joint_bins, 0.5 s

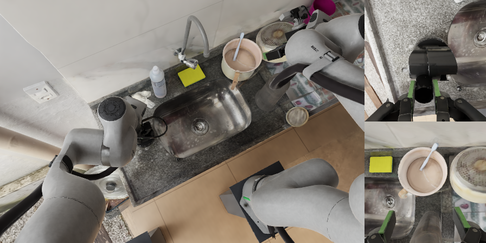R joints 1 -23 -37 -148 16 147 -48, 433 -544 272, 47 13 -87, 7 -99 -11, 91. L joints -11 -2 -22 -141 -1 141 -26, 398 40 157, 2 -1 -100, -8 -100 1, 30. Camera 124 -13 1104, 25 -13 -96, -45 -89 0

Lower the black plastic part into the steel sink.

85 114 165 123 97 109 191 255 115 146 124 150 139 122 88 1
